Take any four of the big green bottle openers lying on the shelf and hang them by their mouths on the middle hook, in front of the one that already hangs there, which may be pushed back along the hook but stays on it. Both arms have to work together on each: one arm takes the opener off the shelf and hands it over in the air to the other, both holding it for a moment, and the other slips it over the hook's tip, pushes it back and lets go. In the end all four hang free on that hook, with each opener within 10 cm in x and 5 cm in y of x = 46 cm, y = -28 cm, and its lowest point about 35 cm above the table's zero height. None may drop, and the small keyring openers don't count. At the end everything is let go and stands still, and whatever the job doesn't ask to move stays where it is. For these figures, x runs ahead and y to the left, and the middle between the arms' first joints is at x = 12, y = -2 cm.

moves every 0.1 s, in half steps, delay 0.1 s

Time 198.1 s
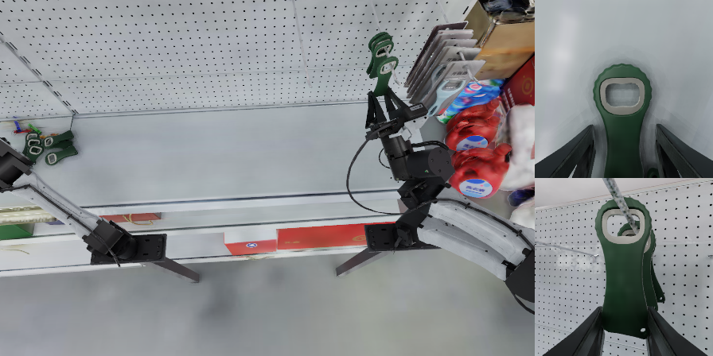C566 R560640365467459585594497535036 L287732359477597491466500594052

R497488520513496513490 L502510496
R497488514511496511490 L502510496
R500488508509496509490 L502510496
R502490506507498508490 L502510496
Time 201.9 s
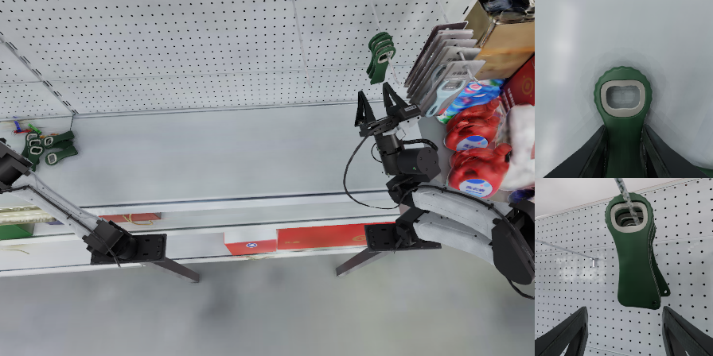C566 R559645369467452581593500538061 L291730358485599493468501595030

R491520479490496505500 L561398578535520516490
R493520488490498505500 L544404569531516518490
R484524495484496505500 L542406569533516518490
R476526501478494507500 L546408567533516518490
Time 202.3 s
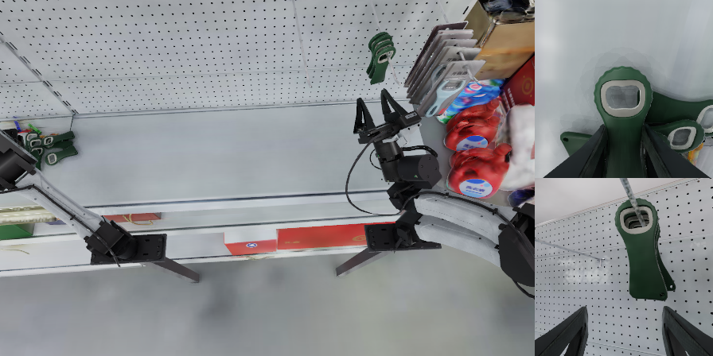C566 R557645365466452581591504541061 L302725366486599504476492597030

R466526498475490508500 L560406566535516514490
R476518501480494507500 L546406561533514516490
R474512502479494509500 L548406563535514516490
R472508502477492511500 L552408561535512514490
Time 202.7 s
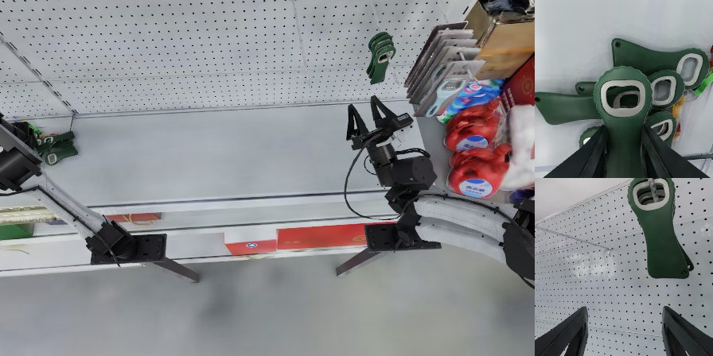C566 R553650364463459583589510545061 L312722372488598515483483597030

R462504500477488515500 L566408560537514512490
R470504502479492511500 L555410557533512512490
R470506502479492511500 L557408558535512512490
R468506500477490511500 L559408556537512512490
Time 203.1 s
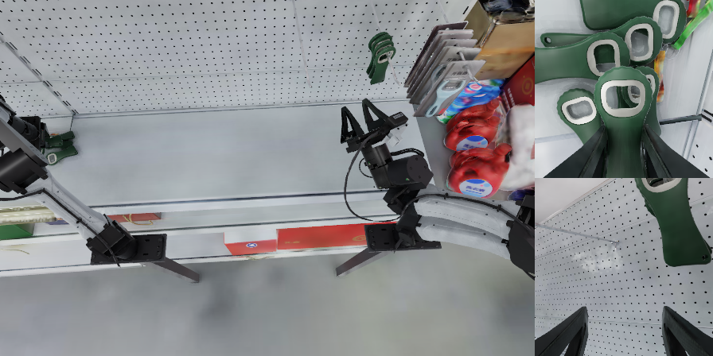C566 R548651362460464584585520549061 L322719377490597524490475596030

R460508500475488512500 L573410553539512510490
R466506500479490511500 L559412550535510510490
R466508500479490511500 L559410552538510508490
R464508498477490511500 L561410550540512508490
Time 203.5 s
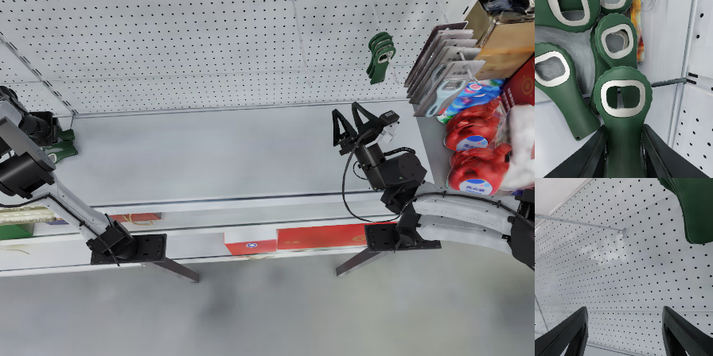C566 R543653362456470585580529552061 L333716381494594534496466594030

R458504495477488513500 L577412547540514506490
R466502498481490511500 L565414544536512506490
R468506500479490511500 L565410546538512506490
R466506498477490511500 L568412542540512504490
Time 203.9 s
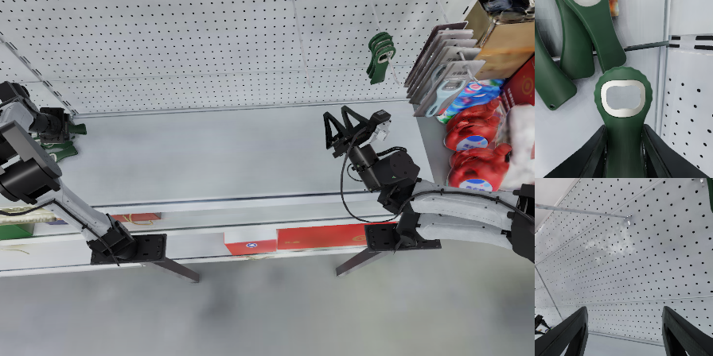C566 R538655361452476584575537554061 L344713385499590543501457590030

R456504493477486513500 L582412539540512502490
R464502496481490511500 L570414538538512504490
R464506496479490511500 L570412538540512504490
R462504496479488511500 L572412535540512502490
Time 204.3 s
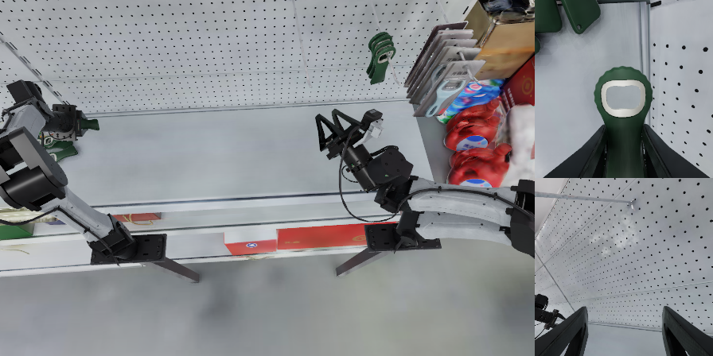C566 R533657360447482583570546555061 L356710387505586550506449586030

R456502493477486513500 L584412531540514500490
R464500494481488511500 L570414532538512500490
R460502492481486511500 L570412530540512500490
R457504489479484511500 L574414527540512498490
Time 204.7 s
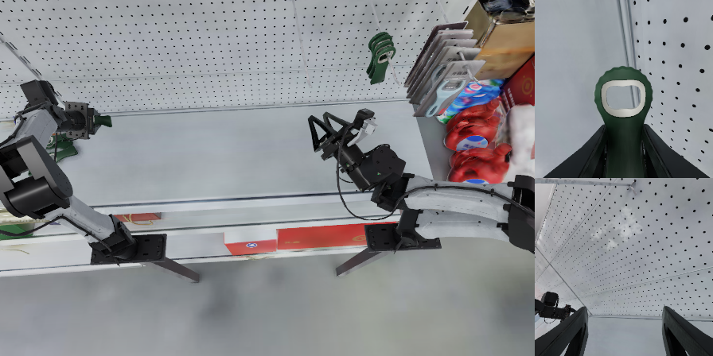C566 R528658359444487582564555553061 L367707389511581557510442581030

R451502489477482513500 L589412524542514497490
R459500489481486511500 L575414525540514498490
R459500487481484511500 L573412523540514496490
R455502487481484511500 L575412519542514497490
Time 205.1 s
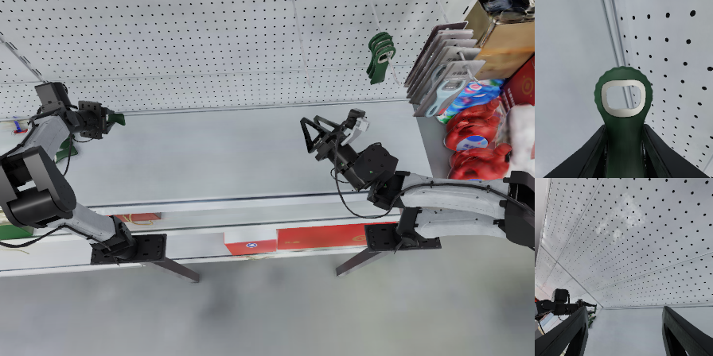C566 R523660359440491579558564551061 L379704390519576563513435575030

R449502487479482513500 L591410516542516495490
R457500487483484511500 L579412515540514496490
R457500487481484511500 L575408515540514494490
R457498487481484513500 L577410511543514493490
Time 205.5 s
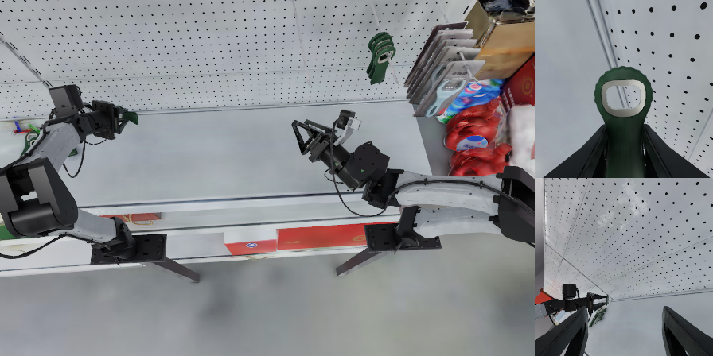C566 R518662357435495576551571549061 L391701390527570567515429568030

R449498485479482513500 L590410506543516491490
R457498485483484511500 L578412507541514493490
R457498485481484511500 L576408507541514491490
R455498485481482513500 L578406503543514489490
